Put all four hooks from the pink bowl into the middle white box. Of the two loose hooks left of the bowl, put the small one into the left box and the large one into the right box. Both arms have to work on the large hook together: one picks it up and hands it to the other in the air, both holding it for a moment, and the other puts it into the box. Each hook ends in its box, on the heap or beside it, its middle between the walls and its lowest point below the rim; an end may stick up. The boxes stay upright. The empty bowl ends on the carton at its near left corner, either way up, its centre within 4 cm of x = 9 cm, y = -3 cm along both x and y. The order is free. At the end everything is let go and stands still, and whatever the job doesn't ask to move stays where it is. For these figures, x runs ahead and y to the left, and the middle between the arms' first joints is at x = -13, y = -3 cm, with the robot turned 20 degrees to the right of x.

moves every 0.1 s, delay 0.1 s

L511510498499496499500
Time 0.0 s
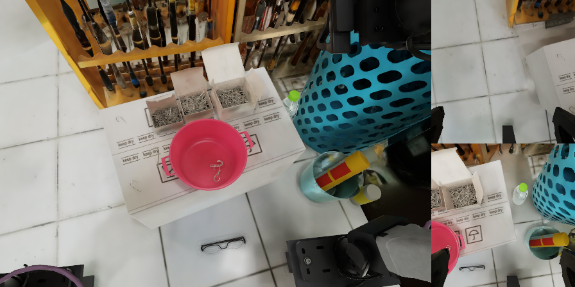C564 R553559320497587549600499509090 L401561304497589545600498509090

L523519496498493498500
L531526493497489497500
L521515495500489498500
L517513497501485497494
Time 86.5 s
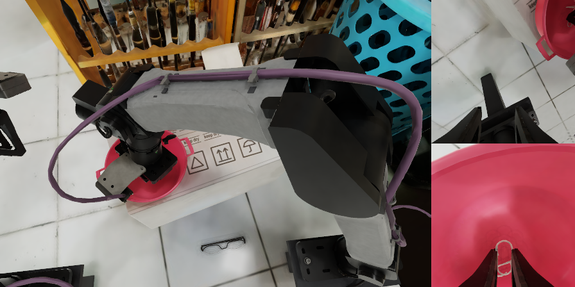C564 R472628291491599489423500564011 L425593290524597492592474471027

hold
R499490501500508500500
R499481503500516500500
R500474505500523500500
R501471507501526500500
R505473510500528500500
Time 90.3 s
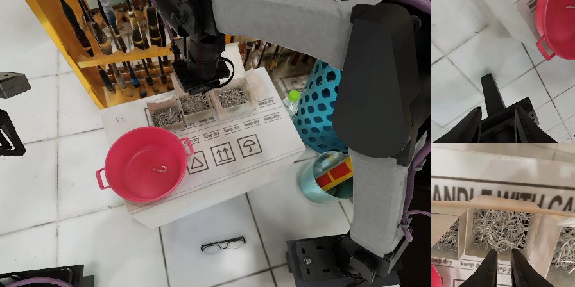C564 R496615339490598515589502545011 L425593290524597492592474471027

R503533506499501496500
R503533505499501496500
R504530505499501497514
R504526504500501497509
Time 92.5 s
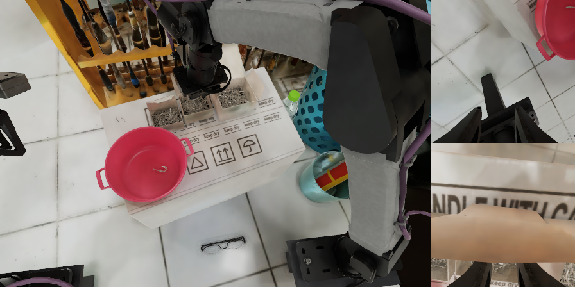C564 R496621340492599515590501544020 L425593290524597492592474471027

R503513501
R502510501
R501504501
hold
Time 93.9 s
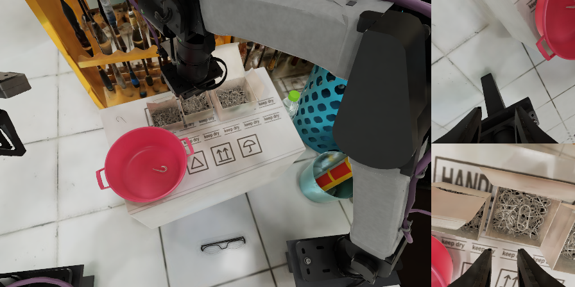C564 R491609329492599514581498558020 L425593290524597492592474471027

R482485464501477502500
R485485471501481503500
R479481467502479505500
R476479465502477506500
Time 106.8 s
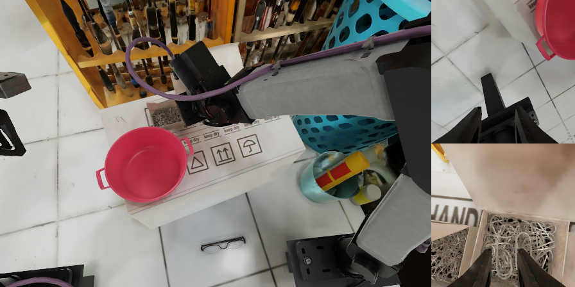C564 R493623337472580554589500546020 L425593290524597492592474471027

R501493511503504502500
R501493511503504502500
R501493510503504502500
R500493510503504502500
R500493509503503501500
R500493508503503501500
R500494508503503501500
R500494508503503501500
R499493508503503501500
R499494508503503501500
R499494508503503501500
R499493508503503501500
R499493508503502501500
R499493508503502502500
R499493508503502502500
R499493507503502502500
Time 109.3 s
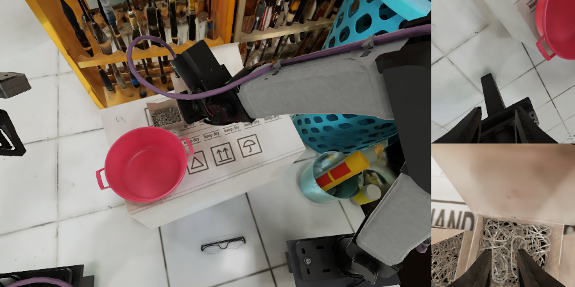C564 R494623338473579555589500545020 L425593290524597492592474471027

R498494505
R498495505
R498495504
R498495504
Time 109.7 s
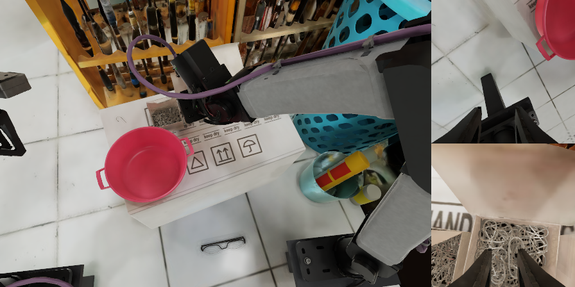C564 R494622338473579555590499544020 L425593290524597492592474471027

R498496503
R498496503
R502477496
R507458489
R518442484
R526431482502500502500
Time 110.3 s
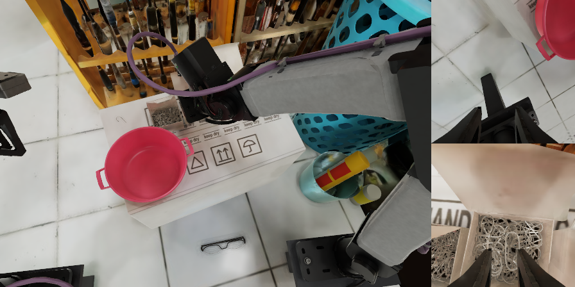C564 R496616336473579556590499544020 L425593290524597492592474471027

R539441483
R550458482
R555478482496499496500
R551488481495497495500
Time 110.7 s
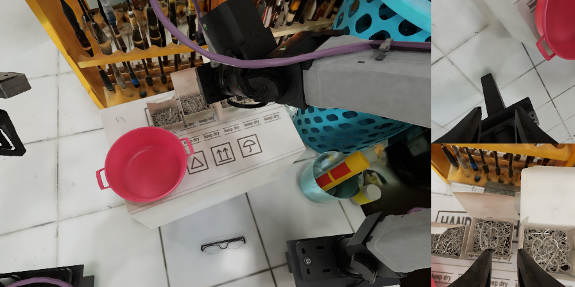C564 R506597335472574561591502541020 L425593290524597492592474471027

R542492482496496496500
R539491483497495497500
R538489483497495498500
R536488484497495499500
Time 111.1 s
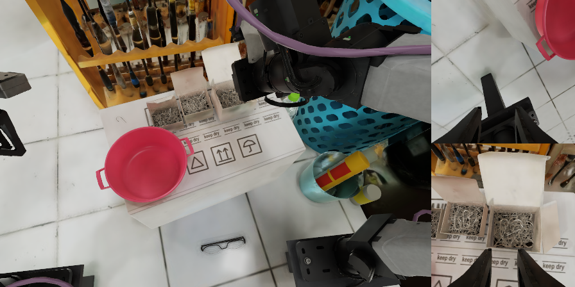C564 R522592332475576560592500539020 L425593290524597492592474471027

R524492486497494499500
R518496485497494499500
R515500485497494499500
R516498486497495499500
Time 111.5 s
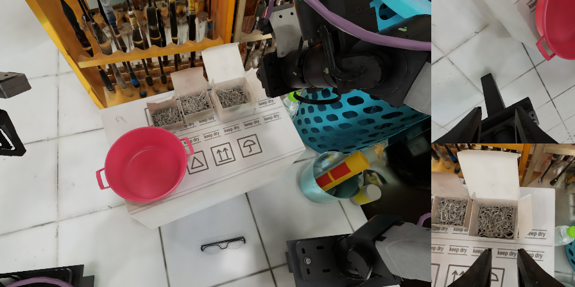C564 R530588331475577559592500539020 L425593290524597492592474471027

R514496488498495500500
R510496489498495500500
R507497489499495500500
R506497490499495500500
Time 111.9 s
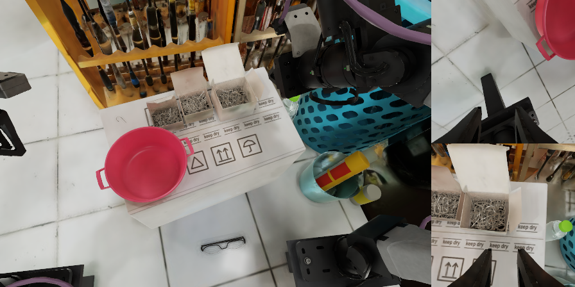C564 R535587330475577558592499540020 L425593290524597492592474471027

R506496490499496500500
R507496490499496500500
R505496491499496501500
R502496491499496501500
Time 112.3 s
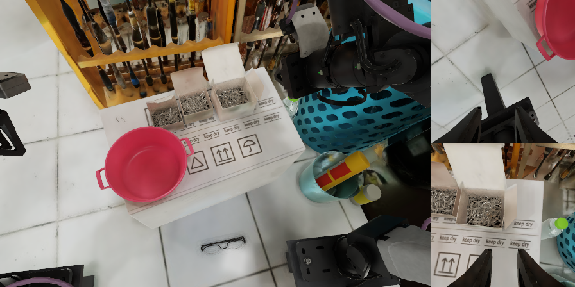C564 R538587329475578558592499540020 L425593290524597492592474471027

R500497492500496501500
R498498492500496501500
R498497493500496501500
R498498493500497501500
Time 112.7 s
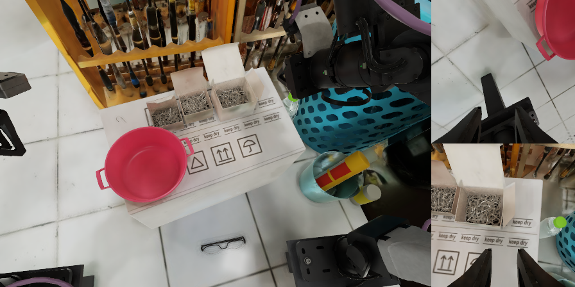C564 R538586329475578558591499541020 L425593290524597492592474471027

R498498493500497501500
R498498493500497501500
R498498493500497501500
R498498493500497501500
R498498493500497501500
R498499494
R498501495
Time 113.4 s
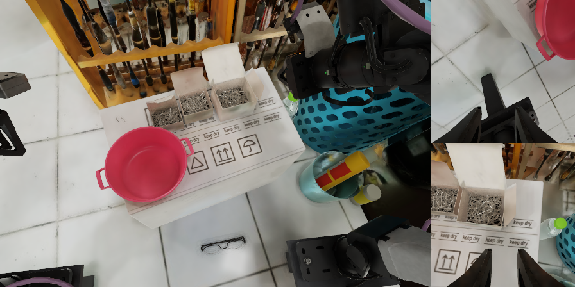C564 R538585328474577558591499542020 L425593290524597492592474471027

R499503497
R499503498
R500503498
R499503498
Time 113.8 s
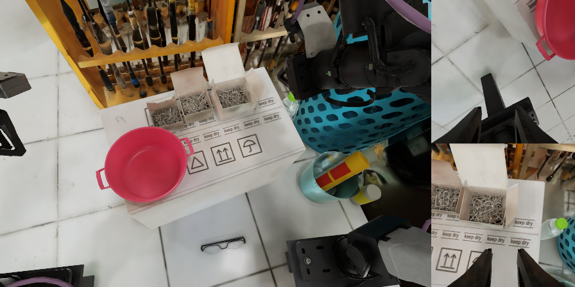C564 R538585328473577558590500543020 L425593290524597492592474471027

R500503498
R499503498
R500503499
R499502499
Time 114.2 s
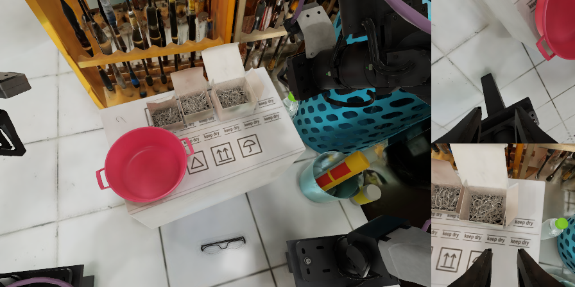C564 R538585328473577558590500543020 L425593290524597492592474471027

R500502499
R499502499
R499502499
R499502499
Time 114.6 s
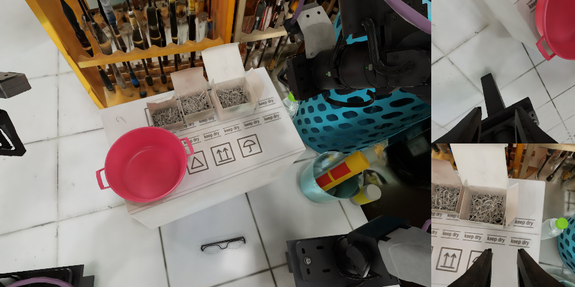C564 R538585328473577558590500543020 L425593290524597492592474471027

R500502499
R500502499
R500502499
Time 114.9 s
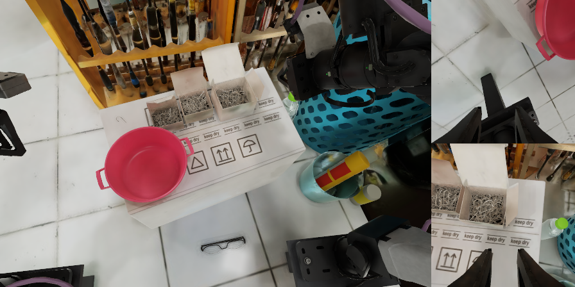C564 R538585328473577558590500543020 L425593290524597492592474471027

R499502499
R499502499
R500502499
R500502499
R500502499
R500502499
R500502499
R500502499
done
